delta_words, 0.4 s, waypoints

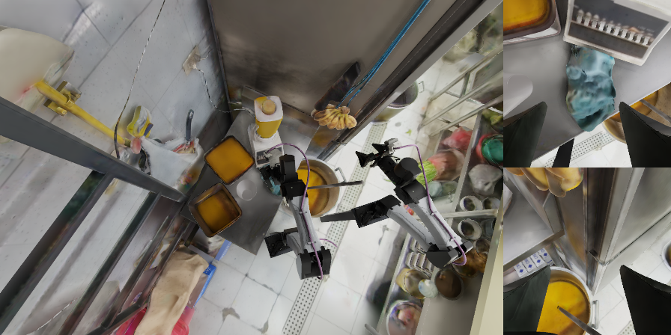R 501 943 341, -40 25 88, 91 0 41, 83. L 98 1003 246, -32 77 55, 86 -1 51, 85. Camera 1156, -1 96 26, 100 1 0

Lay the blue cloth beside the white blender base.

R right 0 open 1 L right 12 down 37 away 15 tipnear 3 ccw 10 tipright 1 open 1
